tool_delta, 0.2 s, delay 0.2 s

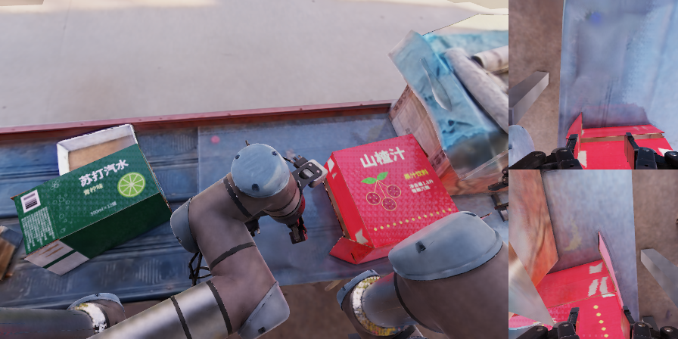R 585 722 322, -33 94 5, -5 4 -100, 47. L 97 695 261, 30 95 12, -21 -5 98, 52. Camera 995, 0 87 48, 100 0 0

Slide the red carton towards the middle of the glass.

R519501505495501489490 L471491518505501511489
